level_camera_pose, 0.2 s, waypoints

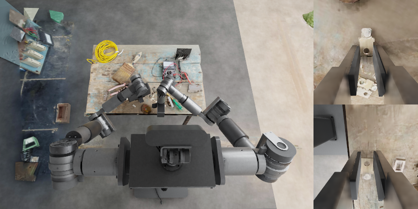R 37 1178 405, 0 100 0, 0 0 100, 12. L -104 1191 483, 1 100 0, -91 1 -41, 12. Camera 1203, 1 94 35, 100 -1 0
R509795351500600500500500600012 L474798371501600500409501459012

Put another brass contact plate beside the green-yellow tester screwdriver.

R509795351500600500500500600009 L474797371501600500409501459011
